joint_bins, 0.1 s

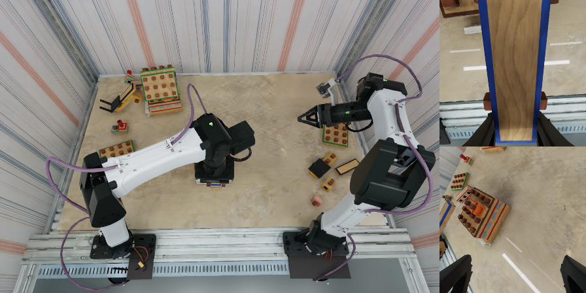R joints -18 98 87 -78 -54 -42, 341 -278 216, 27 76 -59, 50 -63 -59, 69. L joints -62 104 99 -84 1 -59, 158 8 169, -1 0 -100, -5 -100 0, 31. Camera -113 -6 845, 49 0 -87, -2 -100 -1

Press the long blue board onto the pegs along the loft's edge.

128 128 128 128 128 128 196 134 125 116 137 127 129 0
